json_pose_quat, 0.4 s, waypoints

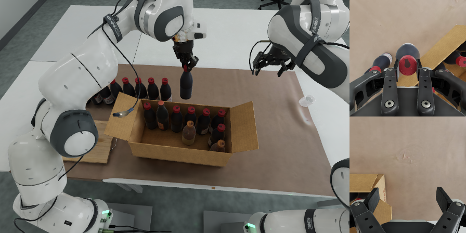R 550 -347 332, 0 -1 -100, -4 -100 1, 88. L 588 -7 322, 7 -13 -99, -74 -68 4, 32. Camera -7 -3 871, 52 5 -85, 7 -100 -1
{"right": {"position": [0.550, -0.347, 0.332], "rotation": [0.007, 1.000, -0.022, 0.002], "gripper": 0.088}, "left": {"position": [0.588, -0.007, 0.322], "rotation": [0.045, 0.914, -0.400, 0.059], "gripper": 0.032}}

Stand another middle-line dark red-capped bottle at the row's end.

{"left": {"position": [0.625, 0.006, 0.244], "rotation": [0.032, 0.917, -0.389, 0.078], "gripper": 0.000}}
